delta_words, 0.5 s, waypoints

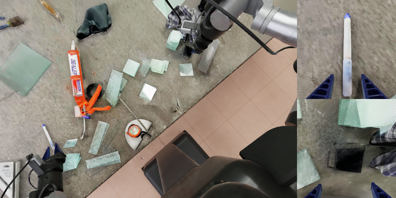R 210 736 356, -20 98 7, 31 0 95, 62. L -453 810 -108, -39 58 72, 88 0 48, 37. Camera 822, 0 99 14, 100 0 0

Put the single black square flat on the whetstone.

R right 5 down 37 away 3 tipnear 1 cw 7 tipright 2 open 1 L right 17 up 85 near 31 tipaway 0 open 23
